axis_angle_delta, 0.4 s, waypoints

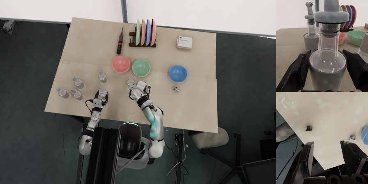R 307 -42 206, 4 -16 -99, 94 -33 9, 44. L 311 235 113, 99 -10 -3, -10 -100 0, 53. Camera -32 -43 1367, 29 4 -96, 15 -99 0

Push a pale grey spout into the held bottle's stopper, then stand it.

right position: -0.1 0.1 0.0; rotation: 0.65 0.64 0.42 0.6; gripper: 4.4
left position: -0.3 0.6 -1.1; rotation: -0.95 0.07 0.29 0.9; gripper: 4.2
